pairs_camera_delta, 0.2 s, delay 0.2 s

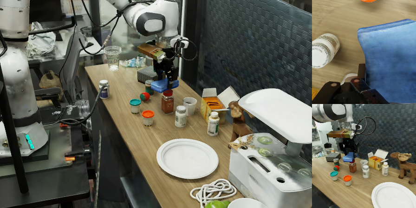R 37 -84 1343, -2 88 48, -60 -40 70, 58. Camera 745, 1 -87 -50

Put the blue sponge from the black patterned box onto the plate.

position x=+18 y=+27 z=-49 rotation rx=+0.9 ry=+8.9 rz=+4.9 grip=-18
